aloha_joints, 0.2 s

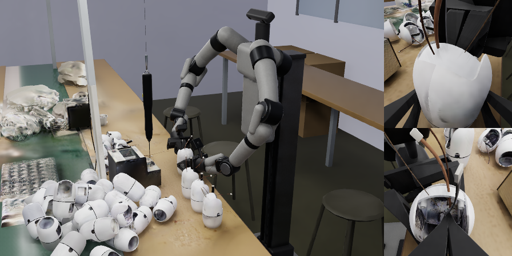R joints -33 47 -74 -96 24 -13 -28, 341 16 74, 7 89 -46, 100 -7 2, 0. L joints -29 46 -86 -82 32 -40 -6, 335 21 52, 40 -88 -23, -91 -41 0, 70. Camera 930 1692 857, -33 -88 -34, -94 35 0
[-0.507, 0.798, -1.493, -1.429, 0.556, -0.704, -0.097, 0.78, -0.576, 0.828, -1.291, -1.668, 0.427, -0.224, -0.481, 0.00]

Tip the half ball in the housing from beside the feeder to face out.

[-0.507, 0.795, -1.494, -1.428, 0.553, -0.706, -0.097, 0.69, -0.525, 0.786, -1.265, -1.616, 0.426, -0.296, -0.500, 0.00]
